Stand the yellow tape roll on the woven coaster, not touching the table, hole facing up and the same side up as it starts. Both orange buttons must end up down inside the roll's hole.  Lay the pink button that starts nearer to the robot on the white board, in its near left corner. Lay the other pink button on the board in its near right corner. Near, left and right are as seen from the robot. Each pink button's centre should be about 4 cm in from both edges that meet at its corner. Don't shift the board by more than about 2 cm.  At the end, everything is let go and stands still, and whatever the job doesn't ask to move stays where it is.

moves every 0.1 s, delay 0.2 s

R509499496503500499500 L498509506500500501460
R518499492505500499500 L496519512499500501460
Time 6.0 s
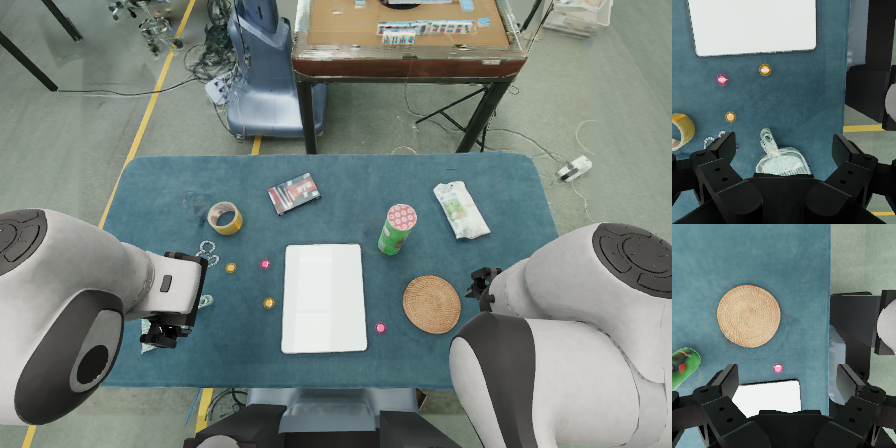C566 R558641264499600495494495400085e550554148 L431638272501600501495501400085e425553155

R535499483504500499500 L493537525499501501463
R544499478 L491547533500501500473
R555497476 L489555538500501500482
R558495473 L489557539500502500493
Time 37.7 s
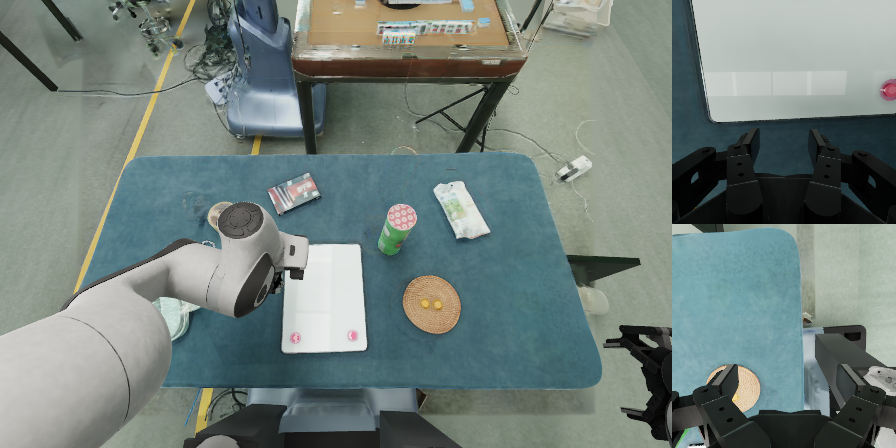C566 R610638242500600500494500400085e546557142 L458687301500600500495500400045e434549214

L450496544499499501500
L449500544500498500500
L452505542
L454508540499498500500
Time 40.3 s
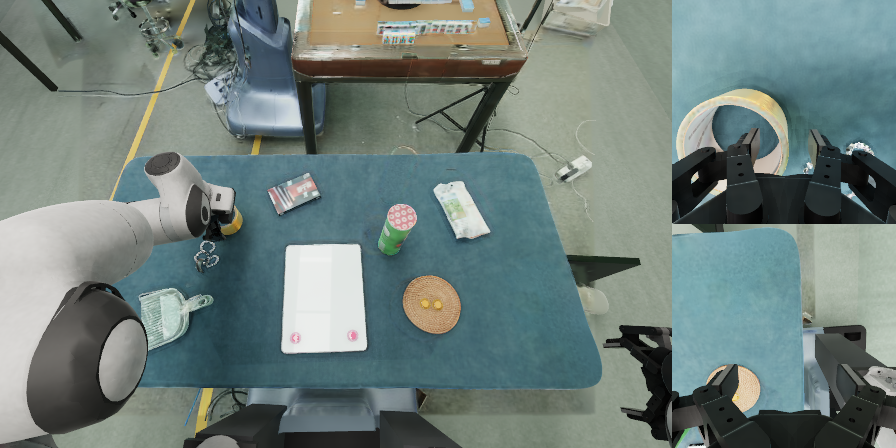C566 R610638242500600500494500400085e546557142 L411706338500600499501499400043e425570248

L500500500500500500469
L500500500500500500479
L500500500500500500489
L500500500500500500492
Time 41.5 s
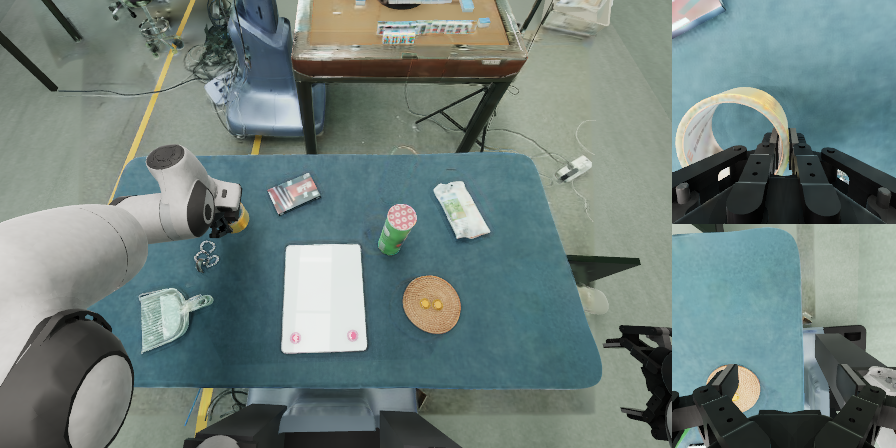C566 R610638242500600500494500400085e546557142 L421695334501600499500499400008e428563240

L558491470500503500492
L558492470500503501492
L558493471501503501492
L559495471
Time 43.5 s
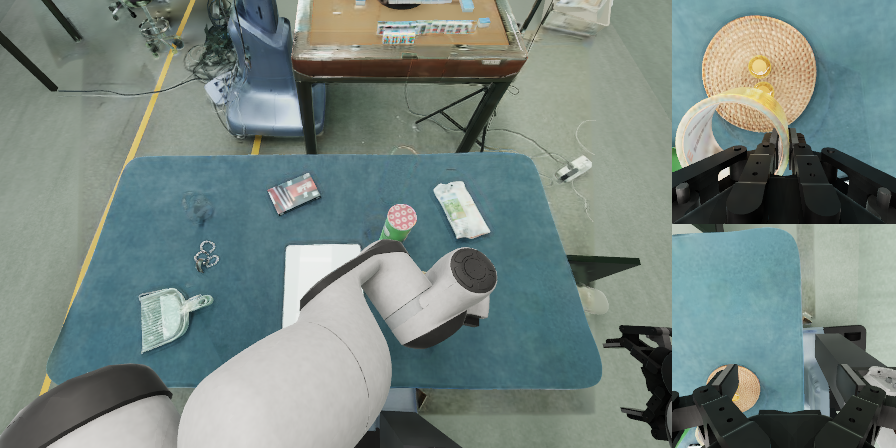C566 R610638242500600500494500400085e546557142 L549690277501600499478499403008e464563224

L515520495
L505516500
L502512501
L500504501
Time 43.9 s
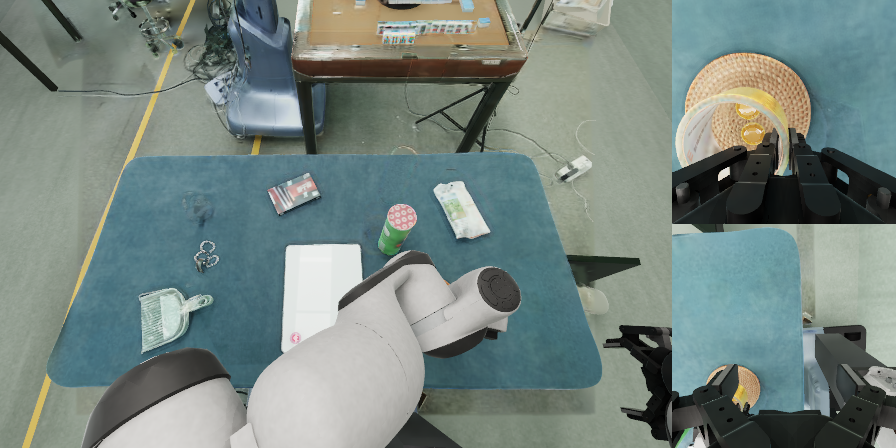C566 R610638242500600500494500400085e546557142 L558698273500600499476499403008e472569226

hold
hold
hold
hold
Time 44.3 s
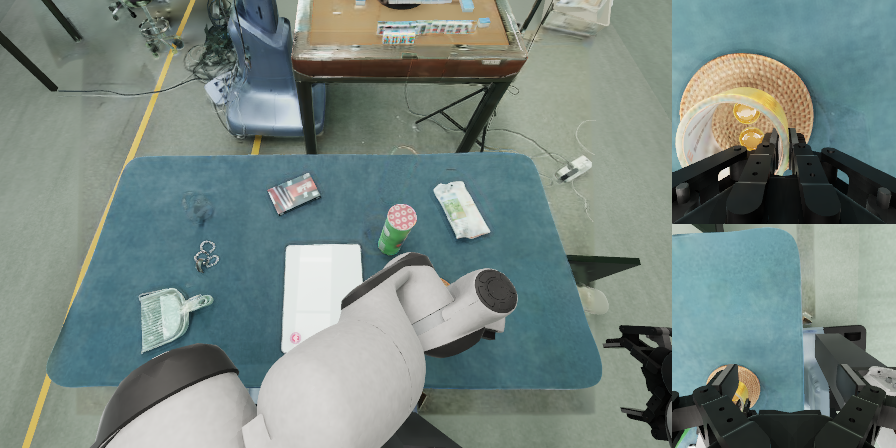C566 R610638242500600500494500400085e546557142 L559700273500600500476500403008e473571227

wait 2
L499503500
L499505500
L500508500
L501509501
L501507501
L501505501
L502502501500500500536
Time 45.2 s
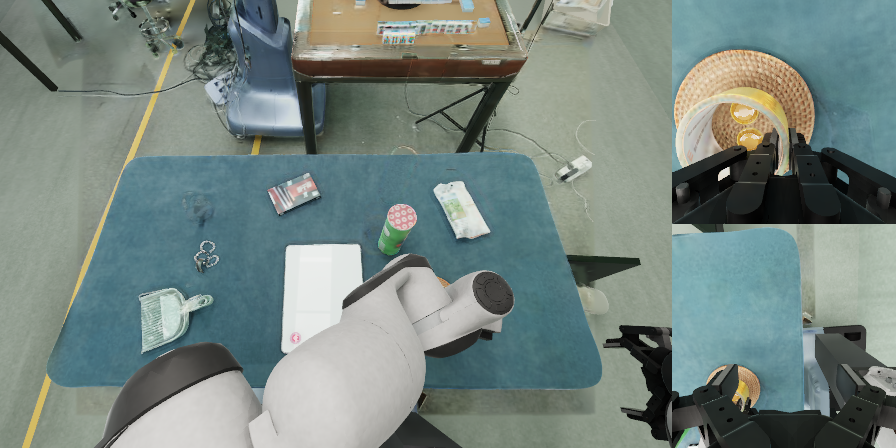C566 R610638242500600500494500400085e546557142 L558703273500600500476500403008e474572227

L502502500500500500536
L501501500500500500534
L500501500500500500525
L500501500500500500515
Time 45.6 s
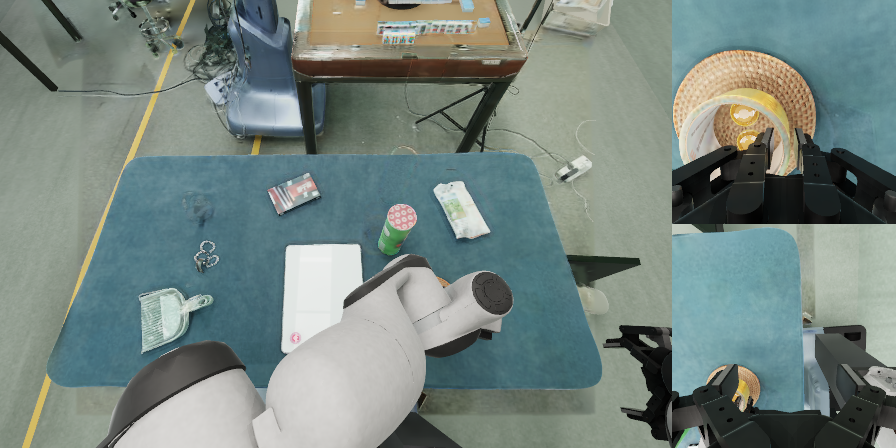C566 R610638242500600500494500400085e546557142 L559703273500600500476500403024e474572228

L500501500500500500506
hold
hold
hold
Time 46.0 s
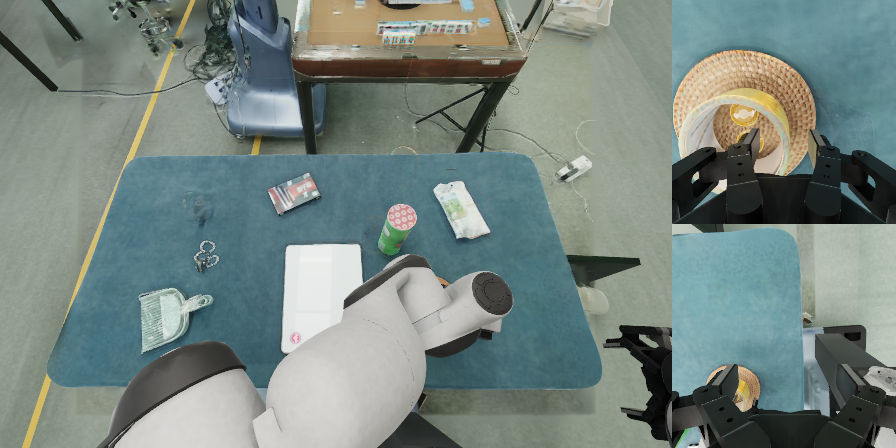C566 R610638242500600500494500400085e546557142 L558704273500600500476500403044e474572227

hold
L500489501
L499477501
L490458501
L481449500
L471455502
L467465503
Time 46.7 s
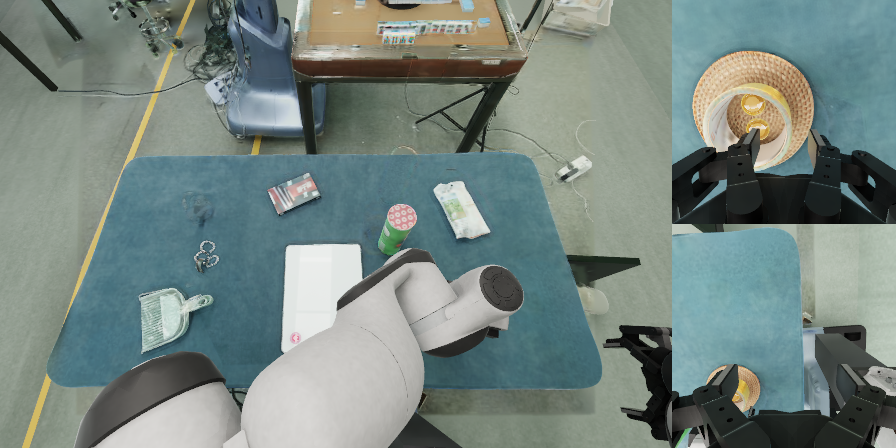C566 R610638242500600500494500400085e546557142 L557692274500600501476501403044e469567225

L471478502
L477481501
L485486499
L489491499
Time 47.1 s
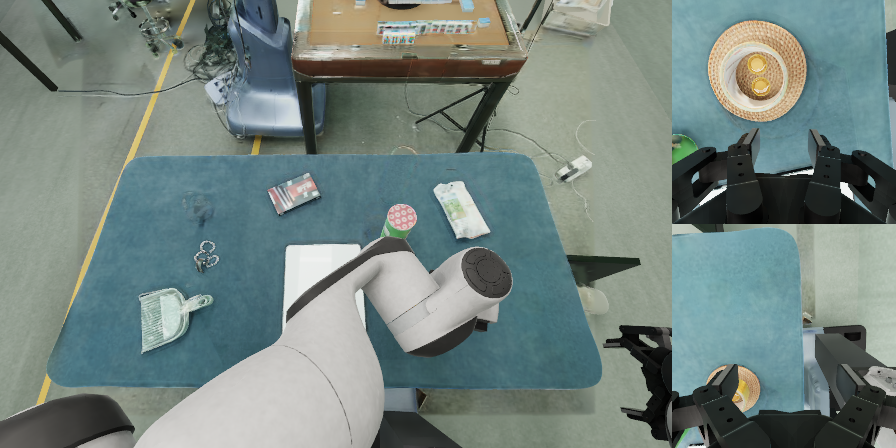C566 R610638242500600500494500400085e546557142 L545678276500600501476500403044e459557218

L494497499
L498499498
L500500498
hold
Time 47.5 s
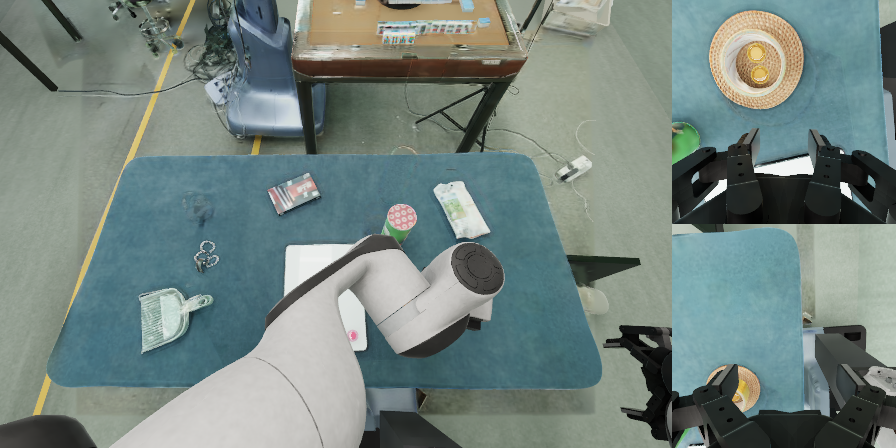C566 R610638242500600500494500400085e546557142 L541675276500600500476500403044e456555216

hold
hold
hold
hold
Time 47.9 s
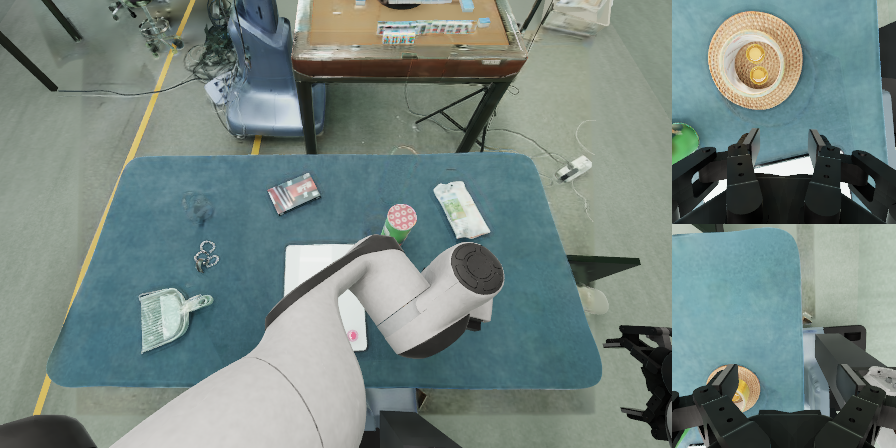C566 R610638242500600500494500400085e546557142 L541675276500600500476500403044e456555216

hold
hold
hold
hold
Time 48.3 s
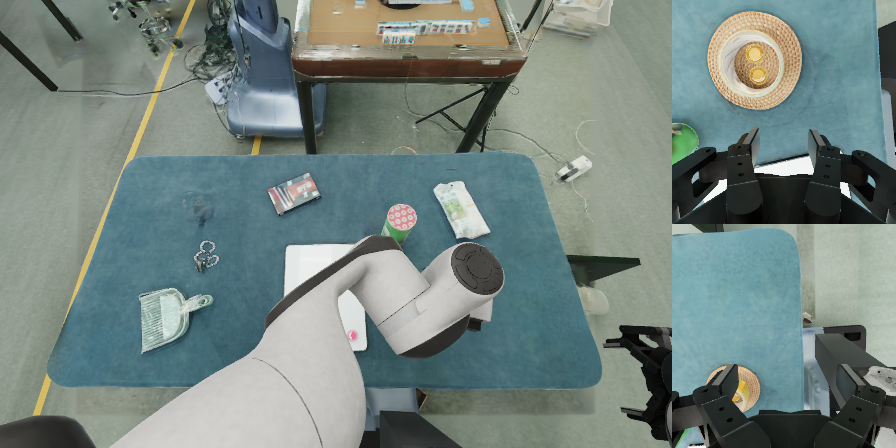C566 R610638242500600500494500400085e546557142 L541675276500600500476500403044e456555216

hold
hold
hold
hold
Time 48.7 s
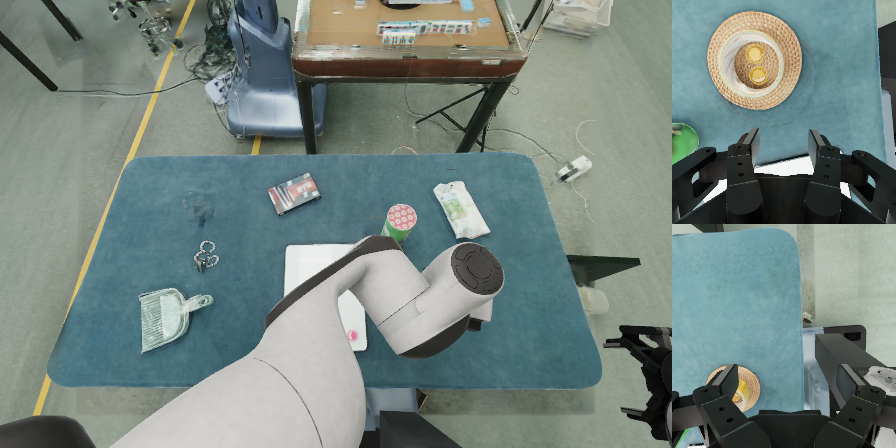C566 R610638242500600500494500400085e546557142 L541675276500600500476500403044e456555216

hold
hold
hold
hold
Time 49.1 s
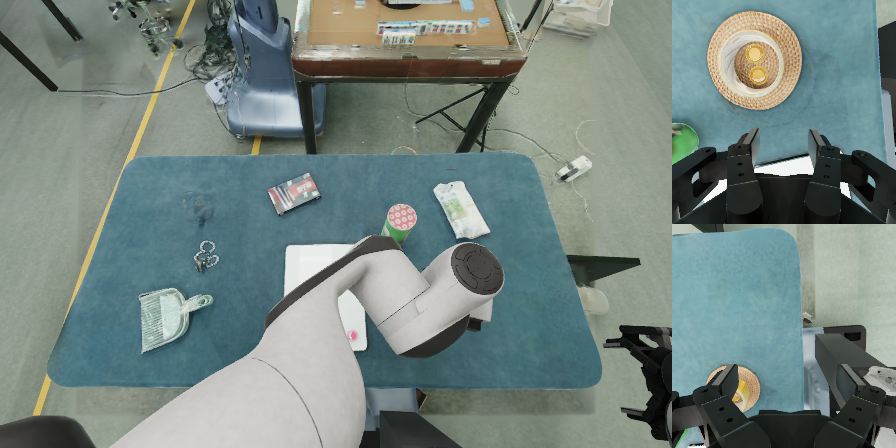C566 R610638242500600500494500400085e546557142 L541675276500600500476500403044e456555216

done
